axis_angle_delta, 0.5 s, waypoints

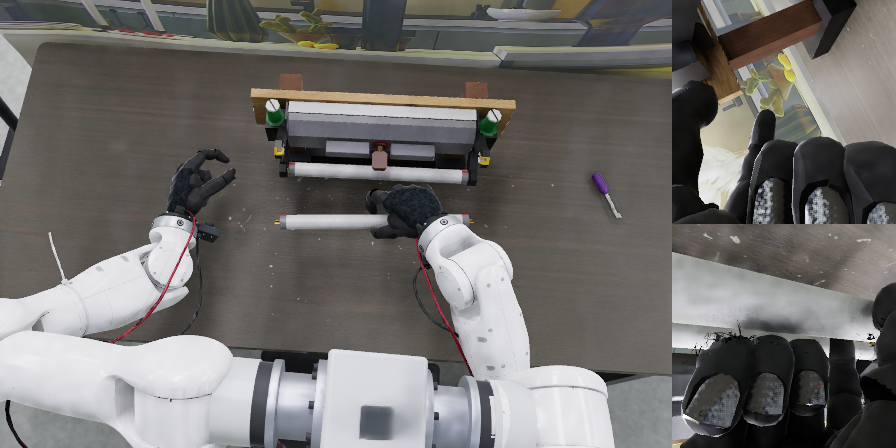R 347 -5 214, -13 69 -71, -99 -13 6, 21, tips 7 -139 201, 6 -166 193, 2 -128 109, 15 -127 98, 24 -125 89. L 444 276 182, 53 -84 9, 79 45 -42, 33, tips -17 137 193, -9 175 188, -18 123 105, -6 123 92, 0 126 80. Camera -41 48 1253, 34 1 -94, 7 -100 1

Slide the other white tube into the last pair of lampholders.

right position: 7.1 -0.4 9.3; rotation: 0.14 -0.97 -0.18 9.9; gripper: 0.0; thumb: 0.0 -0.1 0.0; ring: 0.0 0.0 0.0
left position: 0.0 0.0 0.0; rotation: 0.33 0.52 0.79 0.1; gripper: 3.6; index: 0.0 0.0 0.0; ring: 0.0 0.0 0.0
